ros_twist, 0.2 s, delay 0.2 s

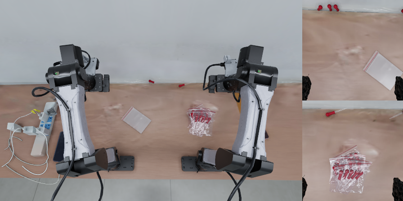R 274 -259 302, 46 2 -89, 1 -100 -2, 94. L 270 264 311, 48 0 -88, 2 -100 1, 94. Camera -105 28 859, 48 1 -88, 1 -100 -1

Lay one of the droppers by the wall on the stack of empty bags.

right_twist: {linear: {x: 0.000, y: 0.000, z: 0.000}, angular: {x: 0.00, y: 0.00, z: 0.00}}
right_gripper: {position: 0.094}
left_twist: {linear: {x: 0.052, y: -0.068, z: -0.091}, angular: {x: -0.15, y: -0.11, z: 0.03}}
left_gripper: {position: 0.088}
